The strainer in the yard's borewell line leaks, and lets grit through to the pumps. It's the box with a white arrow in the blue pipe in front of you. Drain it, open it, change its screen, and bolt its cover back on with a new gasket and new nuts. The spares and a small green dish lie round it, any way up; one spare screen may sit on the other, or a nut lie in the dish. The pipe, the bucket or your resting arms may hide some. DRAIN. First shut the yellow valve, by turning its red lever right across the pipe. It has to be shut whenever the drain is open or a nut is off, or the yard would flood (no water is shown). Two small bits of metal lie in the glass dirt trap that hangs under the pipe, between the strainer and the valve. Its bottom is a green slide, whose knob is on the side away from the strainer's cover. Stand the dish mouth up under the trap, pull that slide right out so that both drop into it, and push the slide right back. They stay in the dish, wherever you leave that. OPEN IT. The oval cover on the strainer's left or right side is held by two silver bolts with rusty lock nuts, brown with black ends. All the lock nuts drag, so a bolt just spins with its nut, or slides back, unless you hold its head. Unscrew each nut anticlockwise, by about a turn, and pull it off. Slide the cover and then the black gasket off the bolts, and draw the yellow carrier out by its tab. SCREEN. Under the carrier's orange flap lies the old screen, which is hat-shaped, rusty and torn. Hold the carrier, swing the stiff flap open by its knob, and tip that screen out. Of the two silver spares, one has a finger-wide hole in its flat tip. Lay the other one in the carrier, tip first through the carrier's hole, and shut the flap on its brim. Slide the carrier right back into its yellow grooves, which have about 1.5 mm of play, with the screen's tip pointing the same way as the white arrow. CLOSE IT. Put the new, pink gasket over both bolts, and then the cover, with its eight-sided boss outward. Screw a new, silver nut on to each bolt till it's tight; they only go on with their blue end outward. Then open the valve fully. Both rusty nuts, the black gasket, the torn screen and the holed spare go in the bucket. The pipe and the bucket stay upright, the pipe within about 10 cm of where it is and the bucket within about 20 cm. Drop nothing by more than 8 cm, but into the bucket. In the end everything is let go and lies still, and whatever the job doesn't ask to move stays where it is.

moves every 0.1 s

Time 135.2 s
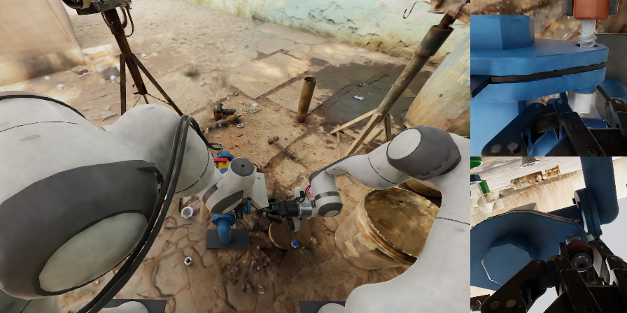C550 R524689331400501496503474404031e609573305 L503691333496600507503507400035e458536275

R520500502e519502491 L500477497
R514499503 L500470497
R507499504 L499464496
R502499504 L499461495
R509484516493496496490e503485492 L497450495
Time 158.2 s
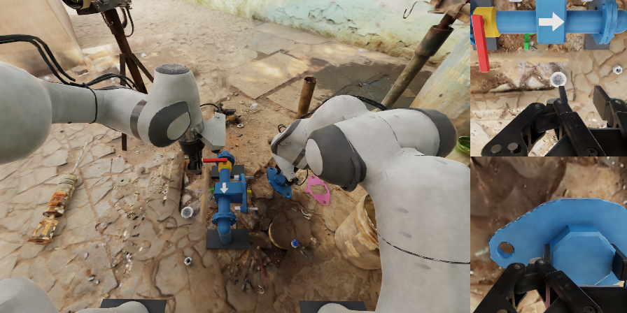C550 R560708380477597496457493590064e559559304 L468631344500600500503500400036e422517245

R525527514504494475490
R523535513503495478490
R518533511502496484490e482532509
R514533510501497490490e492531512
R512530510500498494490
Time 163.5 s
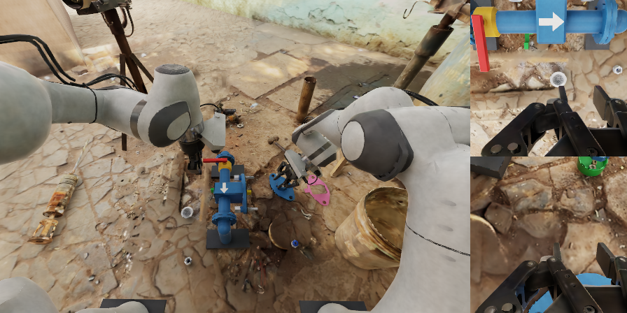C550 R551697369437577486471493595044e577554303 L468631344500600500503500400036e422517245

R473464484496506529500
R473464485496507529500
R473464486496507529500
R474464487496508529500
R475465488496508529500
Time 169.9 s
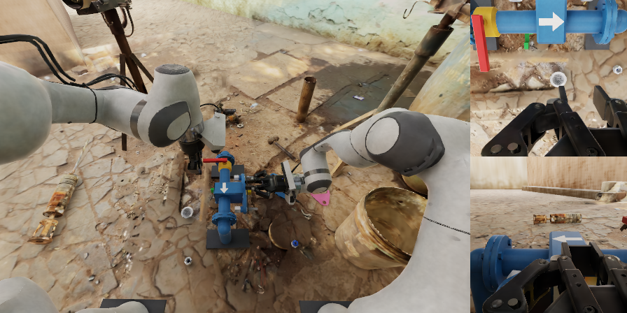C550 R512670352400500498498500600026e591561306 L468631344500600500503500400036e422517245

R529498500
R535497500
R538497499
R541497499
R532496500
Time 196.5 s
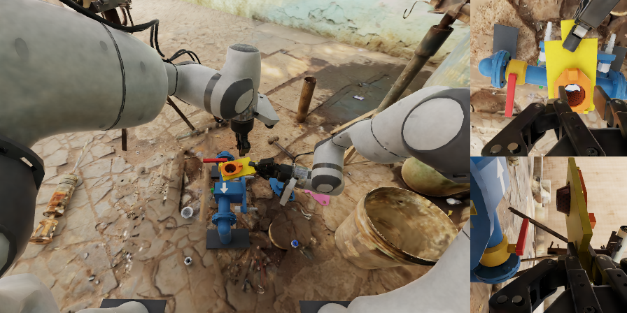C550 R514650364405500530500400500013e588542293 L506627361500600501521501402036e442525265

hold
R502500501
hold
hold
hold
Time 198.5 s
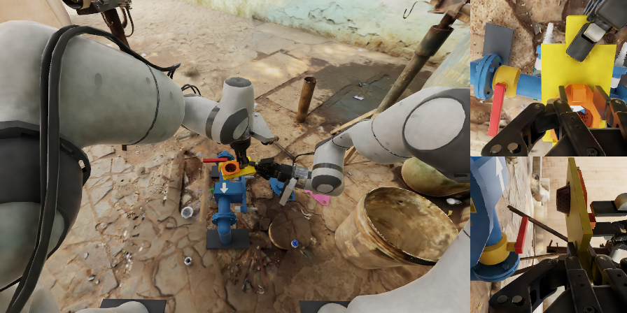C550 R515650364405499531501400499013e589543293 L506645361504600502527501404036e446528269

L500503501
L500503501
L500503500500499500464
L500503500500500500464
L500502500500500500467
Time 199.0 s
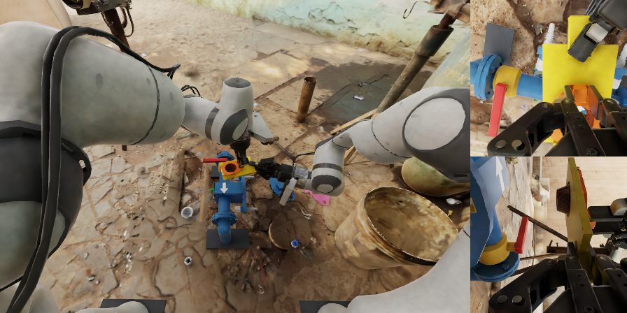C550 R515650364405499531501400499013e589543293 L506646361504600502527501404019e446528270

L500501500500500500477
L500500500500500500485
L500500500500500500485
L500500500500500500485
hold
hold
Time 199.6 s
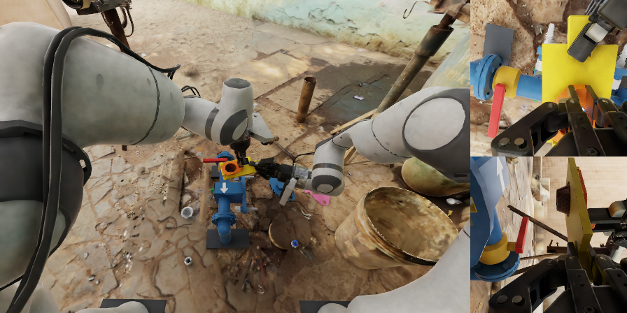C550 R515650364405499531500400499013e589543293 L506646361504600502527501404015e445528269

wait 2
L499495500503500492490
L498489499505500484490
L496483498507501477490
R497497498 L493477497508501474490
R496495497 L490475496509500474490
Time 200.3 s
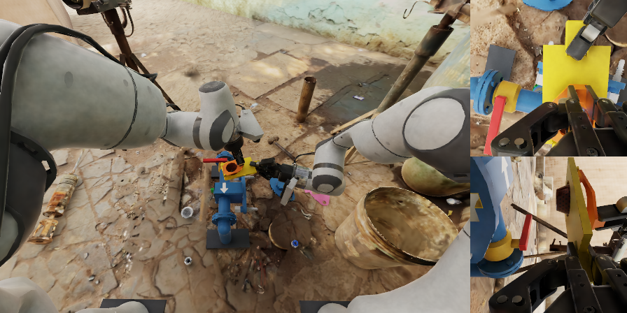C550 R516651365405501531499400500013e589543293 L506644362526596507528499404015e440525266

R496495497 L488475495509500474490
R497496497 L488476494510500474490
R498496497 L488477495510501474490
R499496498 L488478495510501474490
R500496498 L487479495510501475490
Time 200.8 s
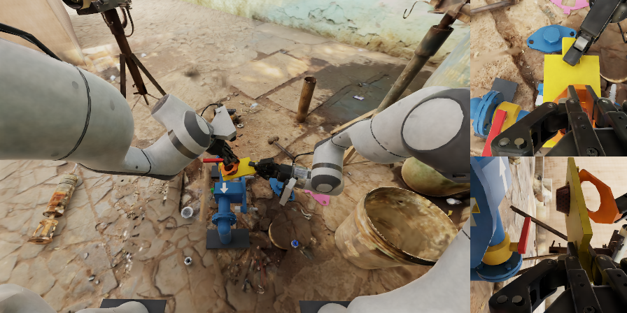C550 R514651364405501530499400500013e589543293 L501637360557580516529499404015e433521260

R501497499 L487481495510501475490
R502497499 L486481495510502474490
R503498499 L485483495510502473490
R503498500 L484484495510502473490
R503498500 L483485495511502473490
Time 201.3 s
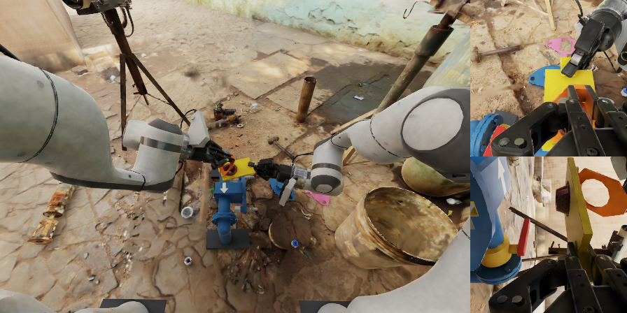C550 R514651364405500530500400500013e588543293 L497633359580555523529498404015e428520258

R503498501 L482487495511502473490
R504498501 L482489495511501473490
R504499502 L481492496511501473490
R505501503 L481496496511501473490
R504501503 L481498497511500473490
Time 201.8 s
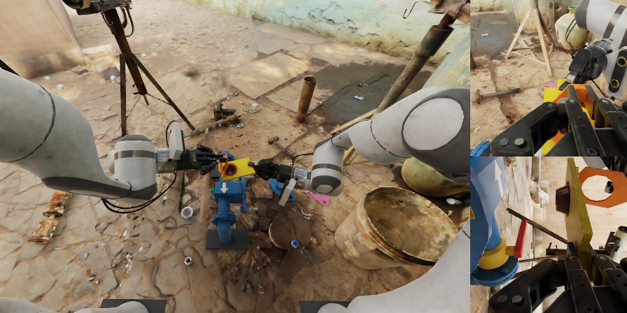C550 R514650363404499529501400499013e589543293 L490629356594522526527498404015e425522264

R504501504 L480501498511500473490
R503501504 L480502499511499473490
R503501504 L481504499510499475490
R503501504 L483505500509499478490
R503501505 L485505502508499481490
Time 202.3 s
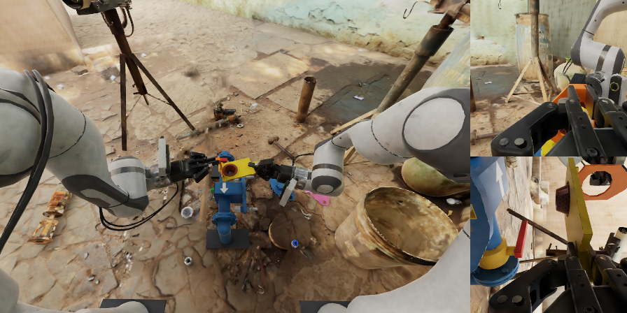C550 R514650363404499529501400499013e589543293 L484628353596488527527499404015e422530281

R503501505 L489505504506499488490
R502501505 L490505504506499489490
R501500505 L489505503506499489490
R500500504 L487504502506499487490
R500501504 L487505502506499487490
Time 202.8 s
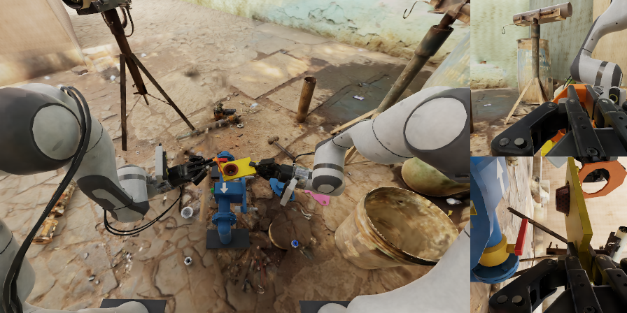C550 R515650363405499530500400499013e589542293 L482629353593472526527499404015e421537291

R499501503 L489505502505499490490
R499502503 L492504503504499494490
R499501502 L494502502504500497490
R498500502 L495500502504500499490
R498500501 L495500501504500499490
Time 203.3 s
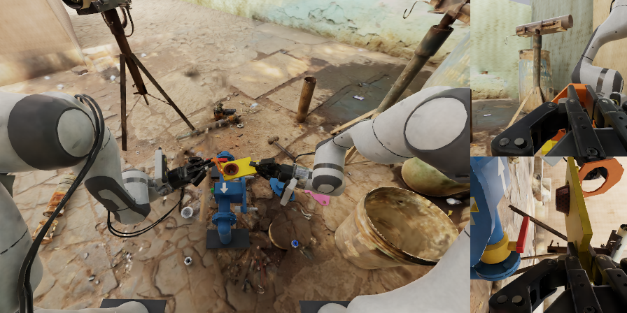C550 R515650364405500531500400499013e589542293 L481630354590466526527498404015e420542296

R498500500 L495500500504500499490
R498500499 L496500499503500499527
R498501499 L497501499502500500527
R498501498 L498501499502501500527
R497502495 L500497499501501500518
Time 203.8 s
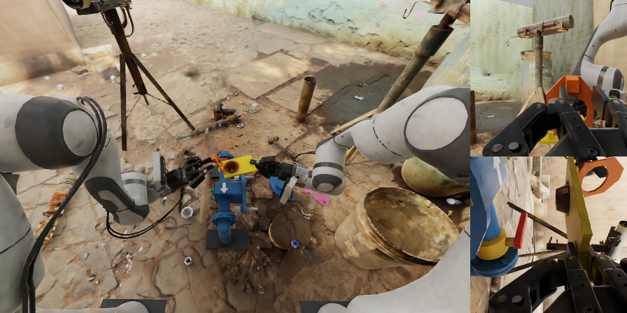C550 R516649366405499532501400499013e589542293 L479632354590466527528500404037e419544297

R496503493 L502495500501501500509
R496503492 L504494500
R496503492 L504495500
R496503493 L504496499
R496503494 L503497499
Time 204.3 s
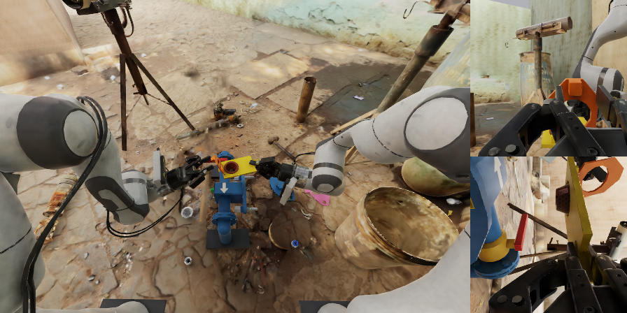C550 R515650365405499532501400500013e589542293 L479631354590465526528501404042e420544297

R497502495 L502497499
R499501497 L501498499
hold
hold
hold
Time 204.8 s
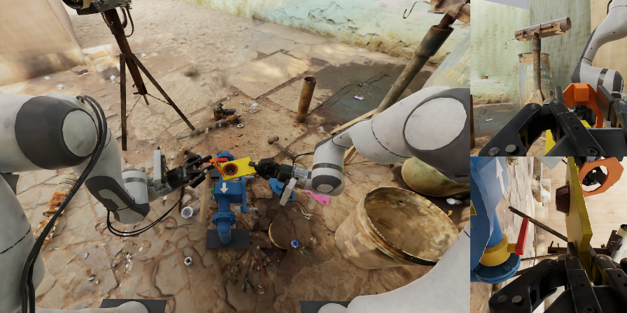C550 R514650364405500530500400500013e589542293 L480630354590465525527501404042e420543296

hold
hold
hold
hold
hold
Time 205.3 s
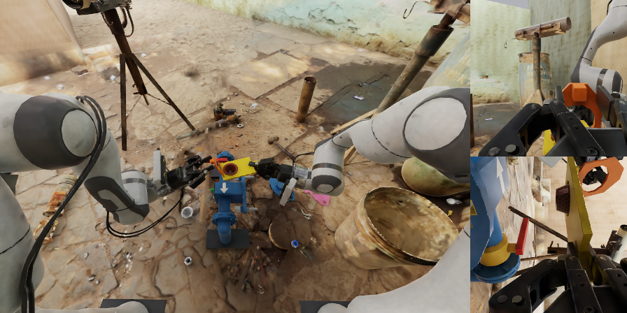C550 R514650364405500530500400500013e589542293 L479630353590465525527501404042e420543296

L500501502
hold
hold
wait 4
R511492497501494499490 L495502500
R523484493501487499490 L490504498
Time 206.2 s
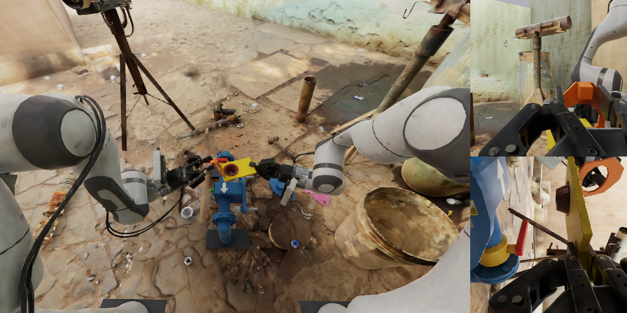C550 R516650363404500527500400498013e589542293 L479631353590466526527501404042e420543296

R529480494501486499490 L487505497
R536473494500484498490 L479508495
R537470493499483498490 L472511491
R532471493499484497490 L471512490
R531469494499483497490 L472518490500502504538
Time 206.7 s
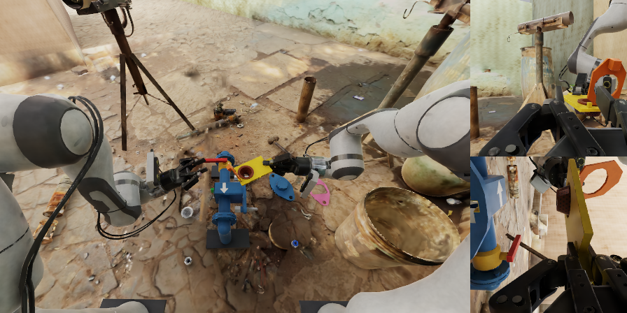C550 R529642359400500505500400496013e594541291 L472634353591469527528500404043e418543296

R532469493500482497490 L476524490500502509538
R529472495500483497490 L481524491500503511536
R532473495500483497490 L486526492500503514526
R535474495500482496490 L490526493500504517517
R531477497500484497490 L494522494501504516507
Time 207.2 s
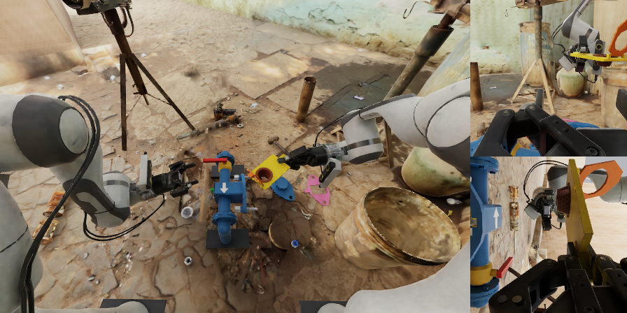C550 R542633354402503481498400493013e597541290 L465643351595485527527501404080e416542295

R534479498500483497490 L494521493501504518500
R536482497500482497490 L494523492500505519500
R532486499500484498490 L494520492499504517500
R534488500500483498490 L493521491499504517500
R537489499500482498490 L493523490498504518500
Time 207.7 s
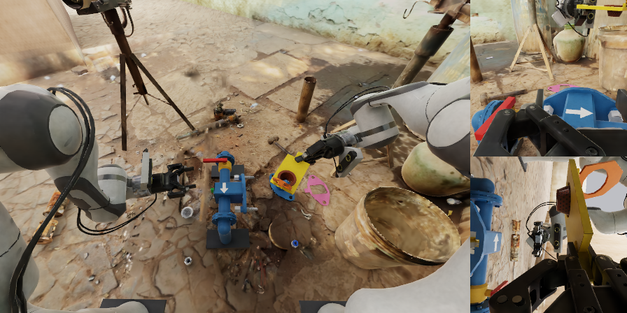C550 R555626348409507459497400491013e600544291 L462652351597507524524506403080e419538291

R533491501500484498490 L494521490498504516500
R536493502500483498490 L493521490497504517500
R539494501501482498490 L492523490497504518500
R534495502501484498490 L493520491497504516500
R536497502502483499490 L493521490497504517500
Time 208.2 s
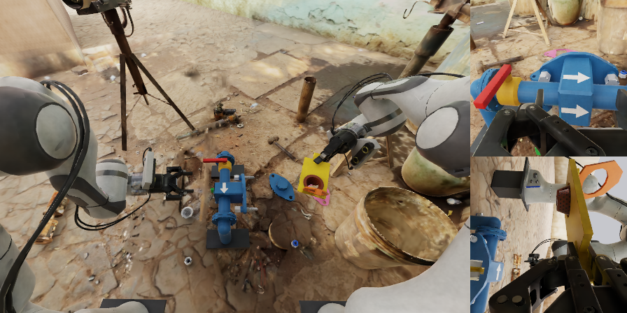C550 R570623344421509439496400491013e603551295 L458661350593530522520508402080e421534287

R539498500503482499490 L492523490497504518500
R535499501503483500490 L493521490497504516500
R537500501504482500490 L493521490497504517500
R539500501504481500490 L492523490497504518500
R535501502504483500490 L493522490497504516500
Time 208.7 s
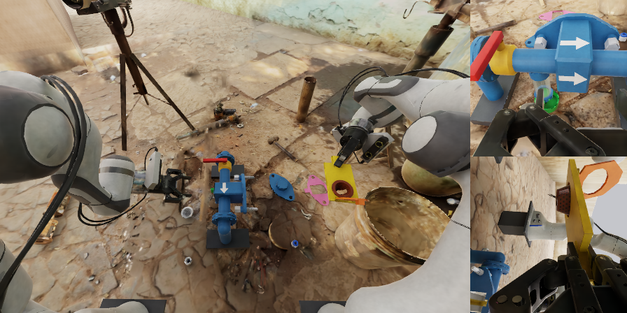C550 R585622340436511424496401490013e605558299 L455669349585549519517509402080e425532284

R536501502504483500490 L493522490496504517500
R537502501504482501490 L491524490496504518500
R534502501504483501490 L492522491496504516500
R535502501505482501490 L492523491496504517500
R537502500505481501490 L491525490496504518500
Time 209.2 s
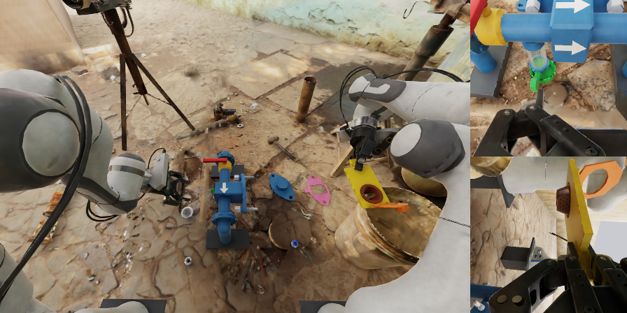C550 R603622335457513411497401487013e606566303 L451678348571569515513508401080e429531282

R533501500505482501490 L492523491497504516500
R533501500504482501490 L493525490496505517500
R535501499504481501490 L492527490496505518500
R531502499504482501490 L492527491496504516500
R532502498504481501490 L492530491495504517500
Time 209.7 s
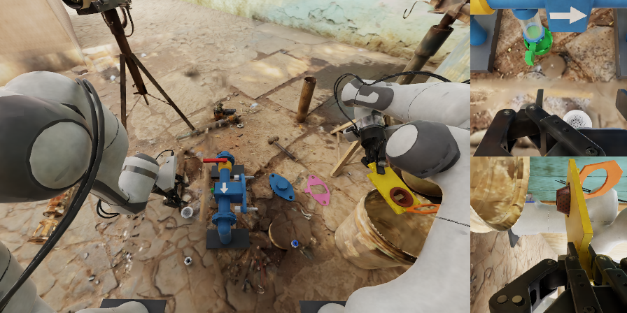C550 R619622332479515403498401485013e605568304 L447685347554583513510509401080e434532282

R534502497504480501490 L491534491495505519500
R531503497505481501490 L492533492495505517500
R533504495505480501490 L493534494495505518500
R536503492506479501490 L492535495495504519500
R534501492506480502490 L492534497495504518500
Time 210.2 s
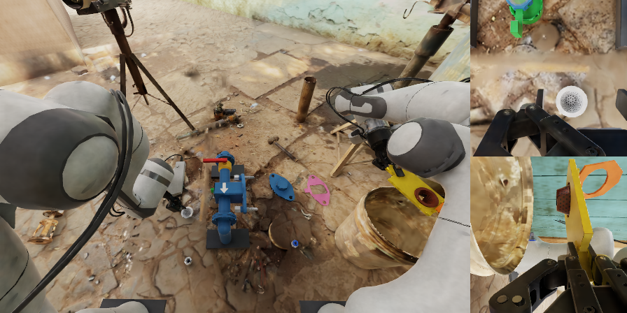C550 R633623330498515401499401485013e604566304 L444692344536593509506507400080e440534283

R533500490506480502490 L493534497495504517500
R530500490506481502490 L493533498495504516500
R527501491506482502490 L492531498496503514500
R522501492505484502490 L493528499496503512500e519522515
R515501495505486502490 L494524499496503510500
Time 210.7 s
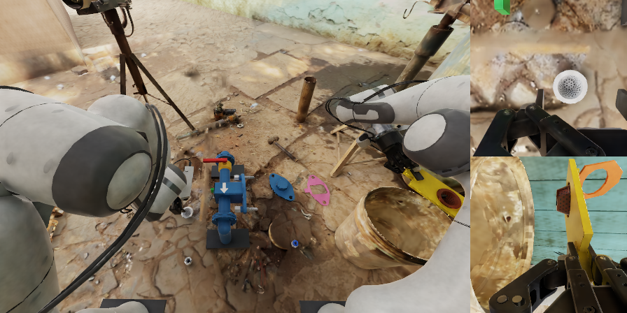C550 R646622326517516403501401484013e605558300 L441699344518598505503504400080e449540285

R507502498505489503490 L495524499496503509500
R502502500505492503490 L495523498497503509500
R499502502505494503490 L495524497497503509500
R498503503505494503490 L495524496496503509500
R499503504505495503490 L495523497496502509500
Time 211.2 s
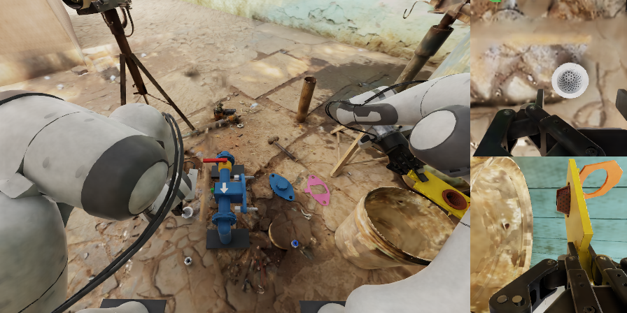C550 R648622325521517404502401483013e604555298 L440703343508600503501503400080e453543287

R499503504505495503490 L494523498496502510500
R498502503504496502490 L493521498497502509500
R499500502508502480490 L494519498497502507500
R500500501512508457490 L495516498497502504500
R500501500516513440490 L495514498497502503500
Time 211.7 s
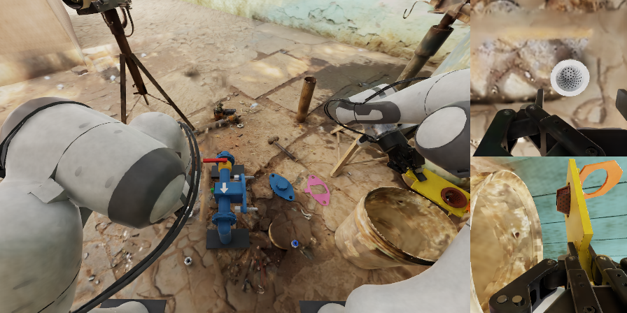C550 R648623326524521405489404476013e603552296 L439706343502600502501502400080e458546287

R499501500517515432490 L495512499498502502500
R496502500518517428490 L496511498498502502500
R494502501519518427490 L497510498498502501500
R493502501520518426490 L498508498
R493502501520518426490 L500505499
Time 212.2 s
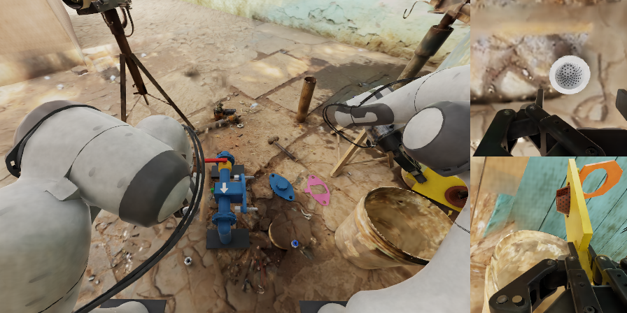C550 R649622325526520406412465468013e598551297 L438709343499600501499501400080e459549288

R493502502520518426490 L501502499
R493502502521518425490 L503500500
R493502502521518425490 L503499499
R492502502521518425490 L503499499
R492502503521518426490 L502499498
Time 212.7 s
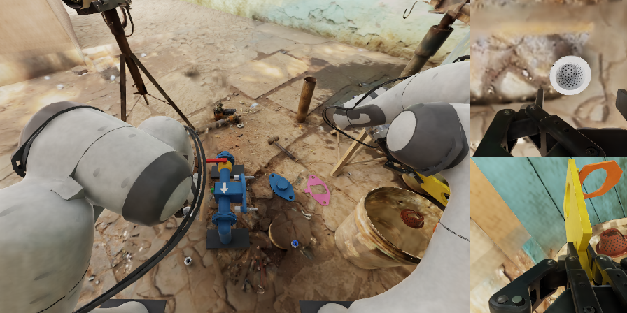C550 R649622325526519405419558489013e593551299 L438709343499600500499500400080e460549289

R492503504521518426490 L502499499
R493504504516513447490e480505508 L501498499
R493505505510508468490e484505507 L501498499
R493505505505505484490 L501498499
R493505505503503491490 L502498499
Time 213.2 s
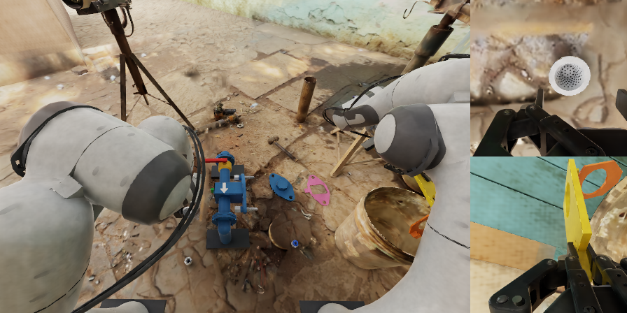C550 R649621324526519405458591507013e589550300 L438709343500600500500500400080e459549289

R493506506503503494490 L502498500
R493506506503502496490 L501498500
R494505506502502497490
R496504506
R499503505494496521490 L499499498
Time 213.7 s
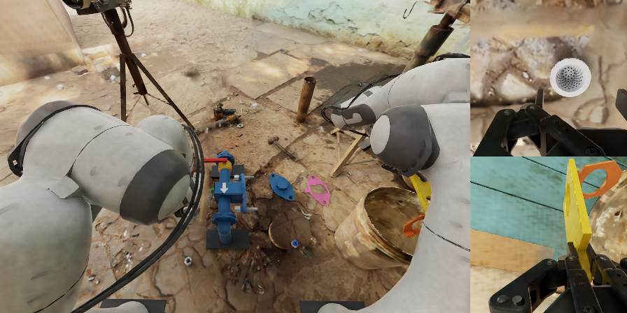C550 R647622325525521405460591510013e587551300 L438709343500600500499500400080e459549289

R501502504488491543490 L499500498
R502501503484487561490 L499500498
R503499502482485568490 L499500498
R505496502481484572490 L499500498
R506493501480483573490
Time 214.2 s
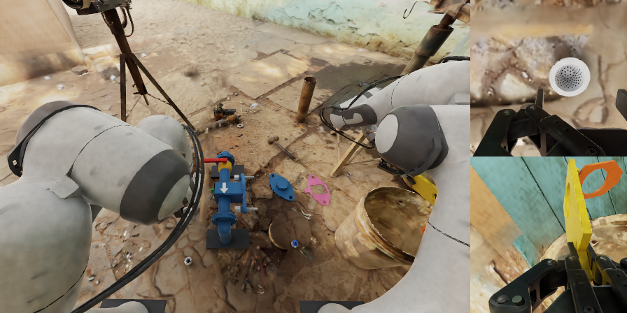C550 R646625326524522406409539486013e590552300 L438709343500600500499500400080e459549289

R506491500480483573490
R505489500479483573490
R505488499479483573490
R505488500479483573490
R505488500479483573490
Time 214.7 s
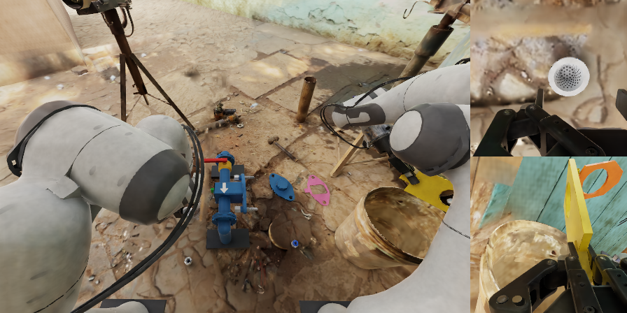C550 R646626326524522405422446468013e596552299 L438709343500600500499500400080e459549289

R505489500479482573490
R505490500479482573490
R505490500479483573490
R505490500485488552490
R506491500490493530490e506502499
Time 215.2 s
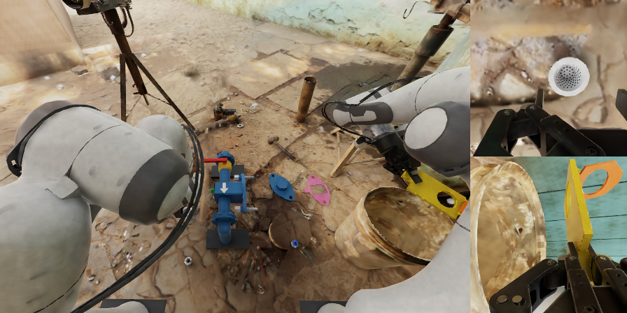C550 R646625326524522406495403476013e600552297 L438709343500600500499500400080e459549289

R506491500494496515490e503502500
R505491501496498507490
R505491501497498504490
R505491501497499503490
R504492500497499502490
